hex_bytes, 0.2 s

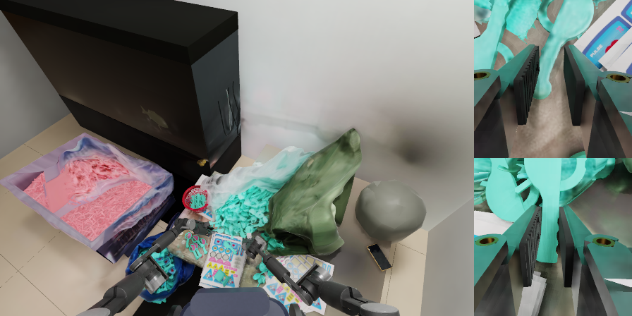R 22 1523 632, -1 81 59, 100 0 2, 14. L -210 1523 684, 43 86 26, 47 3 -88, 19. Camera 1548, -3 76 65, 100 3 0

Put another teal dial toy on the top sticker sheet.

800800800800800800EAD7F38128048068077FBCC9
